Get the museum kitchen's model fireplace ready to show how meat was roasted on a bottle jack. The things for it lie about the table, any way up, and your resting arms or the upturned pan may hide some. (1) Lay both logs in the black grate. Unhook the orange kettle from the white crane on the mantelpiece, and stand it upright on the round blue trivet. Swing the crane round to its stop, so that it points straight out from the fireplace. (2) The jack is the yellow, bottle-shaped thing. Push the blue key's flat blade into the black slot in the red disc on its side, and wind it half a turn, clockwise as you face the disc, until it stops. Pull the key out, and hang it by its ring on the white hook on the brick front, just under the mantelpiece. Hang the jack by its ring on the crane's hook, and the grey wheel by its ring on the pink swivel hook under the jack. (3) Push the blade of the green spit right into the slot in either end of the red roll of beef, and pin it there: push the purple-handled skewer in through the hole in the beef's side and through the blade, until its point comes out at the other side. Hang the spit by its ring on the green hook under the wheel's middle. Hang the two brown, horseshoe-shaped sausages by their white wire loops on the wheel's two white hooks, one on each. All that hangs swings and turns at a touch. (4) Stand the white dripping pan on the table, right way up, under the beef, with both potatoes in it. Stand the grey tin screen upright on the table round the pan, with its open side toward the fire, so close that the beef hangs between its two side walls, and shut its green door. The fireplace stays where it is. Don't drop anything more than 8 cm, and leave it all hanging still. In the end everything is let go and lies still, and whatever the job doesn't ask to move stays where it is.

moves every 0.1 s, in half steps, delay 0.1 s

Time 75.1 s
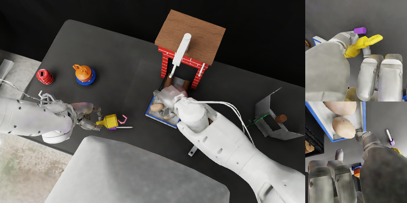C571 R504698311479598508517511402041e574625230 L449701292536587466477543587016e391583278

L560506385500502496490
L553508401498500496490
L546508415496498495490
L531512441
L519516459e539524514
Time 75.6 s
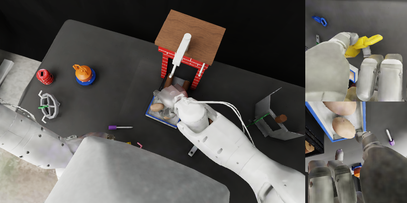C571 R504698311479598508517511402041e574625230 L462703267539586466478545587016e400590282

L509510481e528510510
L504502494
hold
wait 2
L500514500
L500530500501500497490
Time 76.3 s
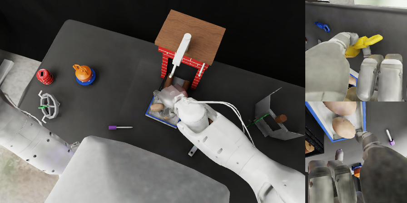C571 R504698311479598508517511402042e574625230 L464704263539585465478545587016e405593284

L501528497
L501520497
L500514500
L500512500
L500506500
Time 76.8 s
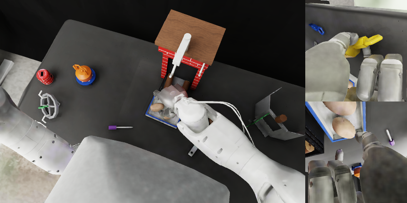C571 R504698311479598508517511402042e574625230 L464710263540585466479545587016e406598283

hold
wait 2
L499500498498500501521
L499500498498500501521
L500500500500500500515
hold
